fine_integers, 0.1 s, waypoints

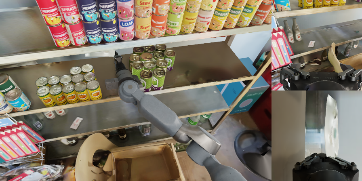R 853 57 41, 99 10 -7, 7 1 100, 0. L 296 445 -41, 73 -32 -60, -39 -92 2, 103. Camera 117 83 643, 60 -11 -79, -19 -98 0
85282,5728,4112,12048,13362,12503,0,29595,44499,-4070,25942,-5111,12950,10320

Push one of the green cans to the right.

85925,-634,4081,12463,12900,11954,0,29595,44499,-4070,25942,-5111,12950,10320
